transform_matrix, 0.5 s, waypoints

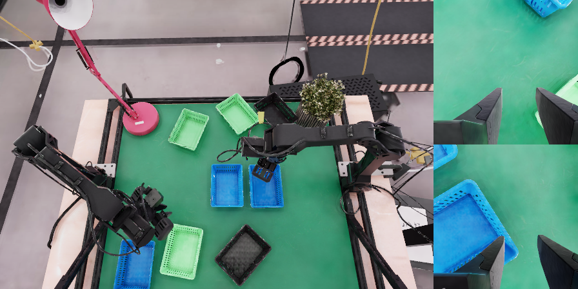R 67 -150 120, 23 0 -97, 85 -48 21, 26. L -110 195 104, 22 -50 -83, -73 -65 20, 26. Camera -265 2 1005, 40 3 -92, 0 -100 -3
right matrix: 0.466 0.854 0.234 0.067 0.878 -0.479 -0.001 -0.150 0.111 0.206 -0.972 0.120; gripper: 0.026
left matrix: 0.645 -0.731 0.223 -0.110 -0.566 -0.653 -0.504 0.195 0.514 0.199 -0.835 0.104; gripper: 0.026

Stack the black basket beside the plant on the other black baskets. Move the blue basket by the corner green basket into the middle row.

right matrix: 0.751 0.623 0.218 0.190 0.651 -0.754 -0.089 -0.149 0.109 0.209 -0.972 0.134; gripper: 0.027
left matrix: 0.210 -0.971 -0.112 -0.173 -0.834 -0.118 -0.539 0.291 0.510 0.207 -0.835 0.105; gripper: 0.027
